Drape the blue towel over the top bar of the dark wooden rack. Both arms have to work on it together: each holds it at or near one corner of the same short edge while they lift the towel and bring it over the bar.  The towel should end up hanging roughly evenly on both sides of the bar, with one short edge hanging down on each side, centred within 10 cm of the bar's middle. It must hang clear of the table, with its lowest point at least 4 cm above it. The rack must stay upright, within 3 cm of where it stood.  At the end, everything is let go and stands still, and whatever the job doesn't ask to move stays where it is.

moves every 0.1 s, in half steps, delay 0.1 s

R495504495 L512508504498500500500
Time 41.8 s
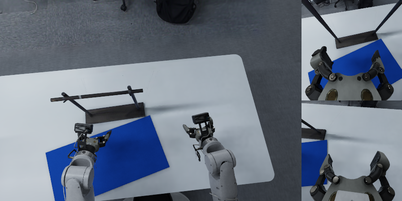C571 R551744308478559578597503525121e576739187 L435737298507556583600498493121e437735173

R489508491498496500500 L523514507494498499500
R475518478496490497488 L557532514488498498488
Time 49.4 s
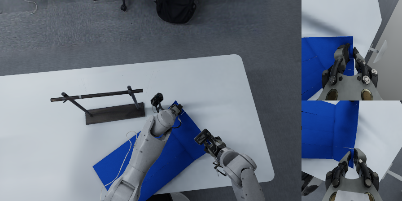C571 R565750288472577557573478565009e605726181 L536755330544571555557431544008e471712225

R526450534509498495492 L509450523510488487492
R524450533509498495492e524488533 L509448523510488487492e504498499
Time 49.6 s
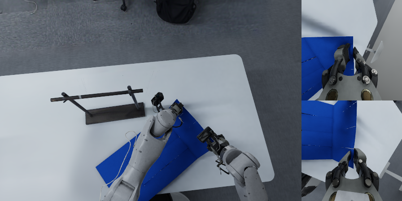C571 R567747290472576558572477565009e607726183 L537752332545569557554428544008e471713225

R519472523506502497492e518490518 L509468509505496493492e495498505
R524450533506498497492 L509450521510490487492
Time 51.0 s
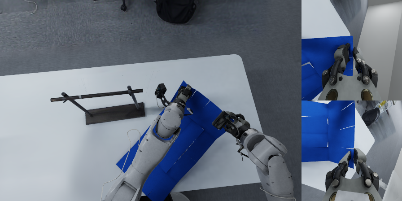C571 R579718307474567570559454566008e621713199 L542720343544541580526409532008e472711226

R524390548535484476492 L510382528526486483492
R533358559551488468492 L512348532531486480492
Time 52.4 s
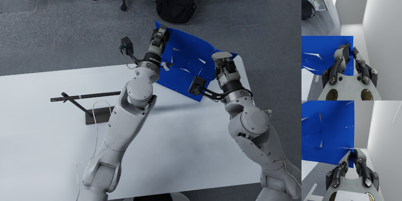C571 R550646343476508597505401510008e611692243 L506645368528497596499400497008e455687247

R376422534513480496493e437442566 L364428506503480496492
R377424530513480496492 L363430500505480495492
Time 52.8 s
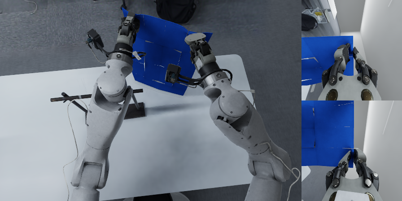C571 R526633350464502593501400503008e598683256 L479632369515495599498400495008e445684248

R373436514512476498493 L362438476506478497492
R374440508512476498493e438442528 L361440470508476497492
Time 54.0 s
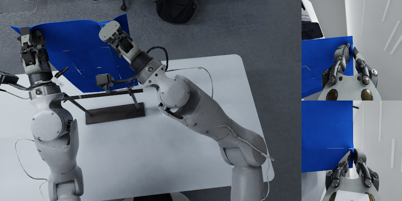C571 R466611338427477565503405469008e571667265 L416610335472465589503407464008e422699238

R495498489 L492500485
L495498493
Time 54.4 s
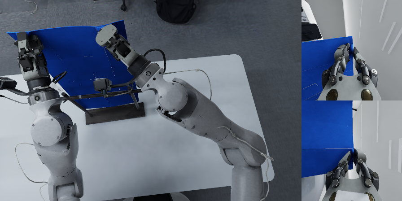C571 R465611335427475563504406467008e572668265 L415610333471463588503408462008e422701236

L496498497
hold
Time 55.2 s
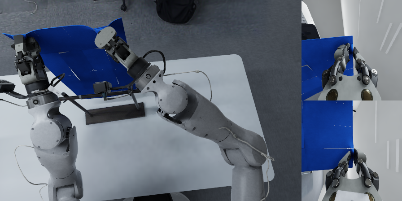C571 R464610332426473561504407464008e573669265 L413609329470458586504410457008e421703234

R493510414518494502493 L492512404528492504492
R499516401520496503493 L498516393532494504492
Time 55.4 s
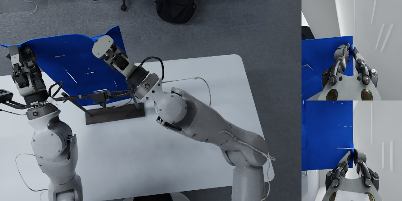C571 R463610324425468558506410458008e575671265 L412609320469450581506414449008e419708229

R507524398522496503493 L506528392530496504492
R510534396522496503493 L508536394530496504492e514570411
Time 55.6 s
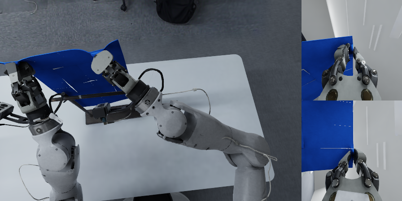C571 R463611314425463554508413451008e578674264 L412610308468440573508422439008e419715221

R513546399520498501493 L511548401528498504492e521568400
R513554399518498500493 L511558405526500503492
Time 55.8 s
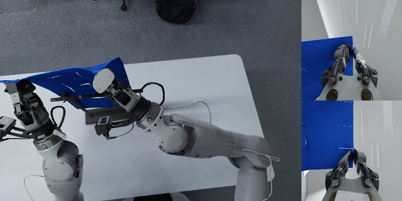C571 R464614303425458550509418444008e582678263 L414612297469431565510430430008e420722212

R515560405518500502493 L512566409526500503492
R514568407516500502493 L511572413524500503492
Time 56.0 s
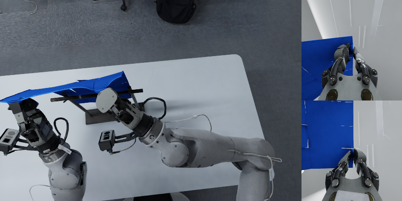C571 R466619293425453547510422438008e585682261 L415617286470423557511438422008e421727201

R514576411512500500493 L511578419522500503492
R513578415512500500493e523552475 L510580421520500505492e534520383
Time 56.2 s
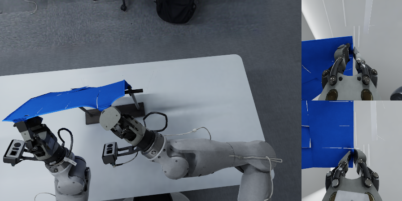C571 R467625283426450544510427433008e588686259 L416624277471417548511447416008e423731189

R512586427508498501493e522556473 L511590433512498502492e543512385
R510596437504496501492 L508598439508496499492
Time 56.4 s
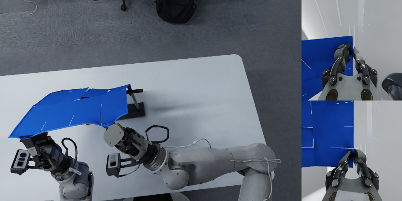C571 R469633275426447541510430429008e591690257 L418631268473413541513454412008e425732178

R512604453496496497493 L510606455496498497492
R512612469488496496493 L512614471484498496492
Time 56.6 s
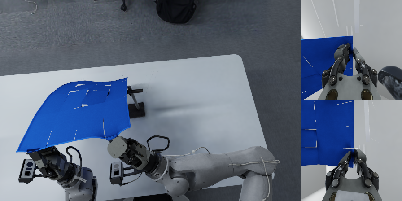C571 R470642269426446539512431428008e593695254 L419641261473412538514457411008e429732167

R509616479480498495493 L509618479479498493492
R504620482473498494493 L504622486477500493492e536470412
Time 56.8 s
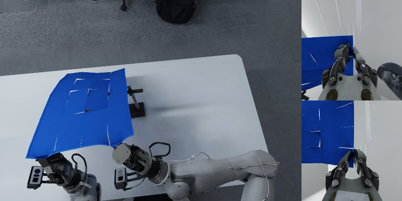C571 R471653266425448541512428431008e596699251 L420652258471414542514453413008e432730156

R500620486467500494493 L501622494476502495492
R497620490463500493493e503534476 L498622502474502497492
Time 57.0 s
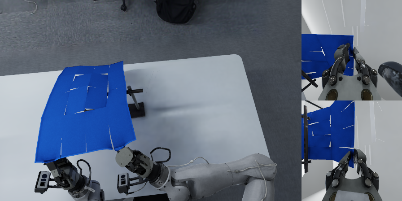C571 R472664264424454546511422439008e597703247 L420663257470418548513446417008e435727148

R495620495463500493493e499530478 L497620508474502497492
R492618499465500493493 L497620510474502497492
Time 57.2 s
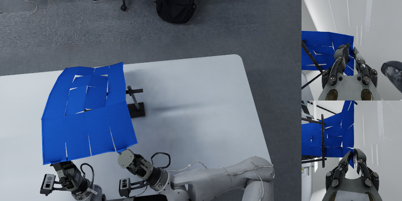C571 R472676264423462552509414449008e598707245 L420675257469423555512439422008e436725143

R493620509469500494493 L498620516474502495492
R492618513471500494493 L495620522474502495492
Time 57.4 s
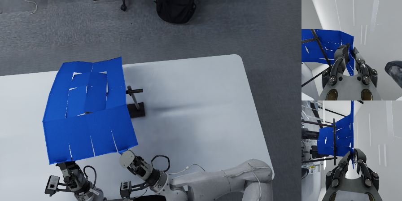C571 R472687265423469556507409460008e598710242 L420687258469428562511432427008e436723140

R491616523474502495493 L496616530474500495492
R490612527478500495493 L494614533474500495492
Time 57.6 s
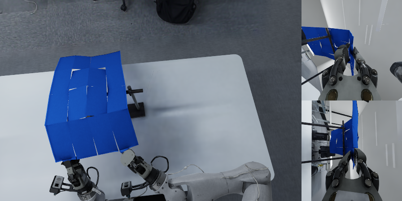C571 R471699267423476559506405469008e598712240 L419699261468434569510426434008e436723140

R491612537478500495493 L493610541477500493492
R490610545480500495493 L492606547476500495492
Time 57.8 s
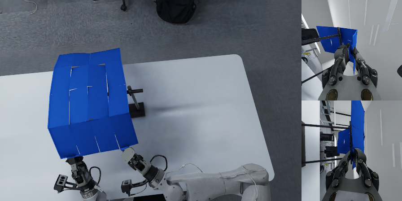C571 R470710270422481560505403476008e597714239 L419710264467441574509420441008e436724142

R489606553480500495493 L489600555476500495492
R490604559481502493493 L488598559476500495492
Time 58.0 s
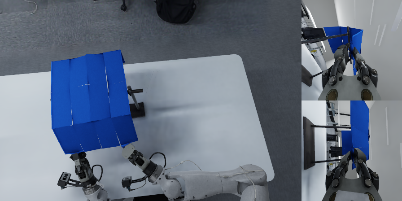C571 R469720274422486561504402483008e596715238 L418721269467449579508415448008e435726145

R491598567483502494493 L487592567478500495492
R491594571482502496493 L487590571481500493492
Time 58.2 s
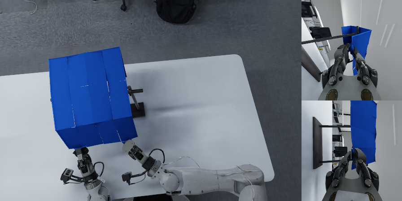C571 R468730280422492562502401489008e594716238 L417731276467456583506411455008e434728150

R493584572484502496493 L487578569482500496492
R493576570484502496493 L485572565482498496492
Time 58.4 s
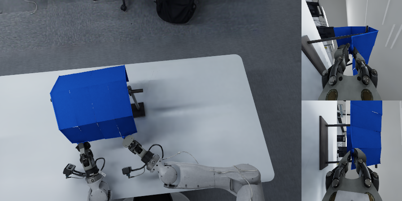C571 R467739287422497562501400496008e591717239 L416740283466463586505408462008e434730156

R494560558488504496493 L487556553486498496492
R495546550492504499493e474514499 L488544543490498497492
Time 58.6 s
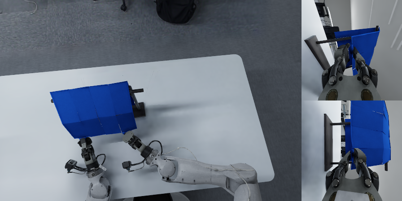C571 R466746293422501562500400501008e588718239 L415747289466468589504405468008e434732161

R498532534494502499493 L490530529492498497492
R501524522494502499493 L494518517
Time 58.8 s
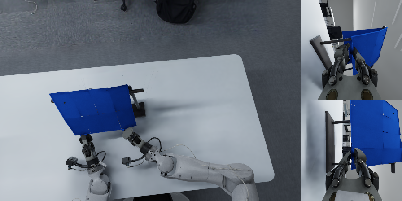C571 R465750297422502562499400503008e586719240 L415751293466472590504404471008e433733165

R502512512 L495508507
R503508506 L498504502
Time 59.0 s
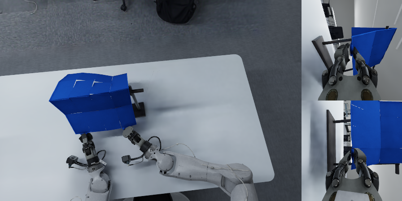C571 R465752298422503562499400504008e585720239 L414753294466473590504404472008e434733167

R503504504
R501504504
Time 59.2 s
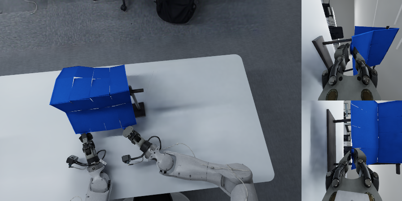C571 R465752298422503562499400505008e585720239 L414753294466473590504404472008e434733167

R501504504
R501504504
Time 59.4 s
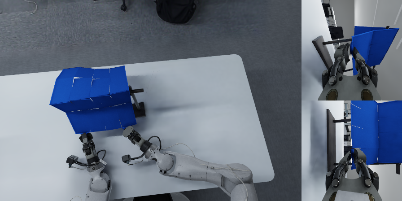C571 R465752299422503563499400505008e585720239 L414753294466473590504404472008e434733167

R502504502
R502504502
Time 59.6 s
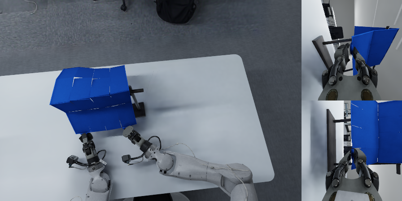C571 R465752299422503563499400505008e585720239 L414753294465473590503404472008e434733167

R502504502
R502502502500502498529 L496500499500500498529
R502502502500502498529 L496500499500500500529
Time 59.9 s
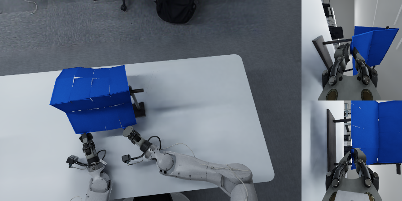C571 R465752299422504563499400505011e585720239 L414753294465473590503404472011e434733167

R500502500500500500522 L502498500500500502522
R498500498500498500505 L506500501500502500505
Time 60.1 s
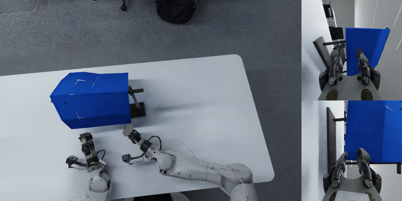C571 R466752299423504563499400505033e585720239 L413753294464473589503404472033e434733167

L504500501
L504500501
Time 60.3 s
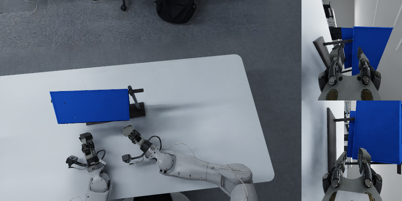C571 R466753299423504563499400505035e585720239 L413753294464473589503404472035e434733167

hold
R502494488500500500519 L506498489500500500519
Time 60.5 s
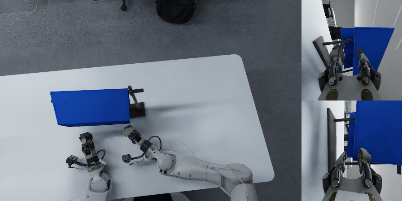C571 R465753299422504563499400505035e585720239 L414753294465473590503404472035e434733167

R503490474500500500519 L507494477500500500519
R507486450500500500530 L509486451498500500530
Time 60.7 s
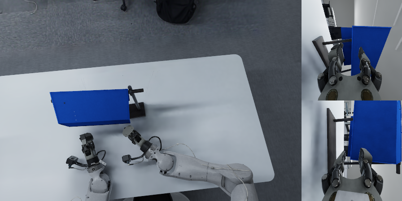C571 R466751298423504563499400505047e586720239 L414752293465473590503404472047e434733165

R509486431500500500520 L509482433498500500521
R510484423498498502518 L508480424500500500518
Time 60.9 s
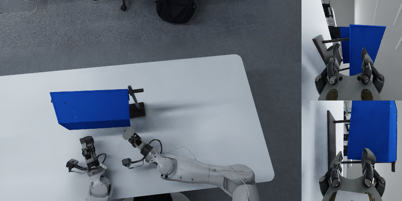C571 R466750293423504564499400504065e588720238 L416751288465473590503404472065e434732160

R510484423498498500508 L506480426500500500508
R510488441 L504486442
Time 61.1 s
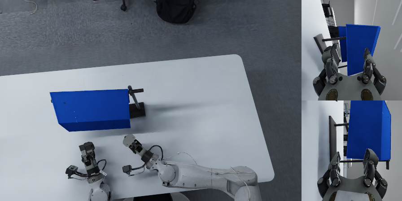C571 R467748285423504563499400504075e590720236 L417749280465473590503404472075e434729153

R506492456 L503490460e515484462
R505498478 L501494480e515492482
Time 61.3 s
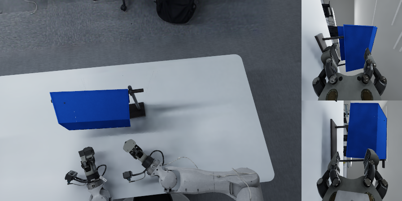C571 R468746280423504563499400504077e592720235 L417747275466473590503404472077e434727148

R501500492 L497498492
hold
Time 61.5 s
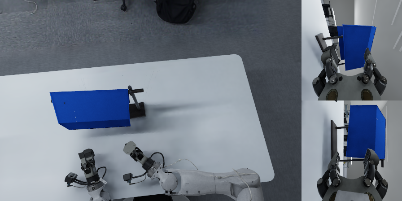C571 R468746278422504563499400505077e593720234 L417747273465473590503404473077e435726146

hold
hold
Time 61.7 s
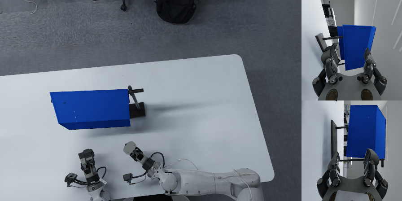C571 R468746278422504563499400505077e593720234 L417747273465473590503404473077e435726146

hold
hold
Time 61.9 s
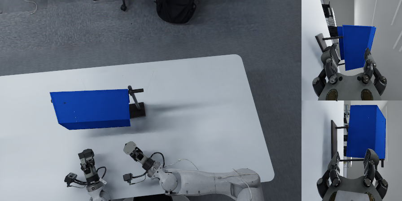C571 R468746278422504563499400505077e593720234 L417747273465473590503404472077e435726146

hold
hold
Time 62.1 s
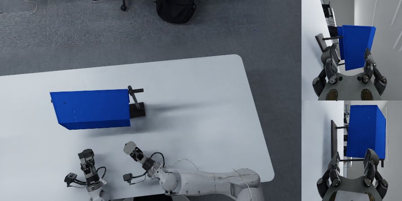C571 R468746278422504563499400505077e593720234 L417747273465473590503404472077e435726146

hold
hold
